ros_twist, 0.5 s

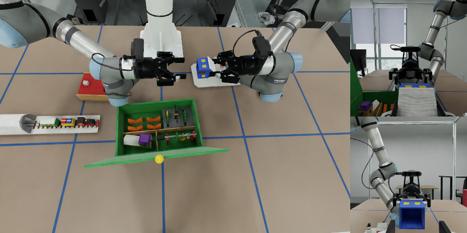R 411 84 270, 1 100 0, 100 -1 0, 73. L 404 185 262, -1 -100 -8, -100 1 0, 57. Camera 804 7 707, -41 7 -91, 6 100 5

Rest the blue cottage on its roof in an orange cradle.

right_twist: {linear: {x: 0.000, y: 0.000, z: 0.000}, angular: {x: 0.00, y: 0.00, z: 0.00}}
right_gripper: {position: 0.074}
left_twist: {linear: {x: 0.007, y: -0.007, z: 0.005}, angular: {x: -0.05, y: 0.00, z: 0.00}}
left_gripper: {position: 0.017}
